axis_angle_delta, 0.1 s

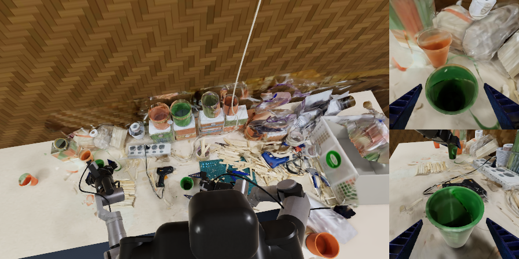R 295 61 46, 28 92 -26, 96 -29 0, 103. L 441 534 68, 74 44 -50, 51 -86 0, 103. Camera 53 30 1275, 42 -3 -91, -9 -100 -1

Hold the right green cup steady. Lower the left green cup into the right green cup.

right position: 0.3 0.5 -0.1; rotation: -0.04 0.11 -0.99 0.2; gripper: 10.3
left position: 0.0 0.0 0.0; gripper: 10.3
